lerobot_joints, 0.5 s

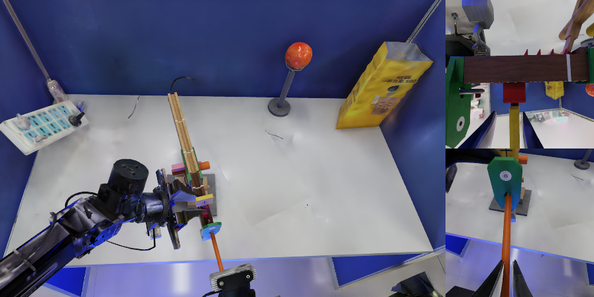R joints 106 80 65 -79 57 93, 96 -56 210, 79 17 -58, 22 -98 1, 8. L joints -39 73 59 -19 31 -155, 249 -6 237, 21 -84 -50, 97 22 4, 23. Camera -2 9 853, 54 -10 -84, -6 -99 8
{"right_j1.pos": 105.6, "right_j2.pos": 79.7, "right_j3.pos": 64.7, "right_j4.pos": -79.3, "right_j5.pos": 56.8, "right_j6.pos": 92.8, "right_grip.pos": 10, "left_j1.pos": -39.3, "left_j2.pos": 73.4, "left_j3.pos": 58.7, "left_j4.pos": -19.3, "left_j5.pos": 31.0, "left_j6.pos": -155.1, "left_grip.pos": 27}

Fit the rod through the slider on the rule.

{"right_j1.pos": 102.3, "right_j2.pos": 78.4, "right_j3.pos": 63.8, "right_j4.pos": -73.8, "right_j5.pos": 57.2, "right_j6.pos": 86.2, "right_grip.pos": 0, "left_j1.pos": -39.3, "left_j2.pos": 73.4, "left_j3.pos": 58.7, "left_j4.pos": -19.3, "left_j5.pos": 31.0, "left_j6.pos": -155.1, "left_grip.pos": 28}
